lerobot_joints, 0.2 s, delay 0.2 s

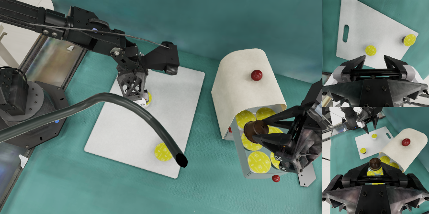R joints -4 -29 51 -23 20 36, 55 -128 209, 20 74 -64, 94 -33 -9, 41. L joints 23 -6 38 -1 48 1, 121 177 105, 5 -16 -98, -92 -38 1, 65. Camera -212 18 737, 43 13 -89, 29 -96 0
{"right_j1.pos": -4.4, "right_j2.pos": -28.5, "right_j3.pos": 50.6, "right_j4.pos": -23.2, "right_j5.pos": 19.6, "right_j6.pos": 36.1, "right_grip.pos": 63, "left_j1.pos": 22.5, "left_j2.pos": -6.3, "left_j3.pos": 37.8, "left_j4.pos": -1.1, "left_j5.pos": 48.4, "left_j6.pos": 1.0, "left_grip.pos": 98}

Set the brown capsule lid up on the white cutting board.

{"right_j1.pos": -6.5, "right_j2.pos": -31.8, "right_j3.pos": 55.7, "right_j4.pos": -23.6, "right_j5.pos": -2.5, "right_j6.pos": 33.5, "right_grip.pos": 47, "left_j1.pos": 16.8, "left_j2.pos": -20.7, "left_j3.pos": 45.3, "left_j4.pos": -3.5, "left_j5.pos": 37.3, "left_j6.pos": 3.4, "left_grip.pos": 100}
